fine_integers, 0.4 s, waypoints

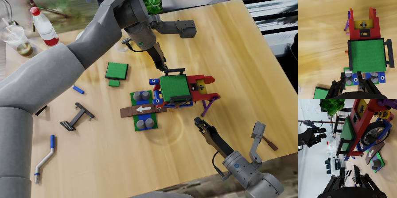R 383 -106 186, 75 63 -21, -7 -23 -97, 20. L 556 17 238, 10 -38 -92, -97 -26 0, 25. Camera 123 25 878, 43 4 -90, 10 -100 0
38289,-10594,18574,-17130,6687,-7191,1974,55592,1700,23784,22666,-17422,4654,2509

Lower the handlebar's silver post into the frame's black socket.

38278,-10590,18573,-17123,6705,-7174,2032,55170,3742,25121,22614,-17436,4678,3760
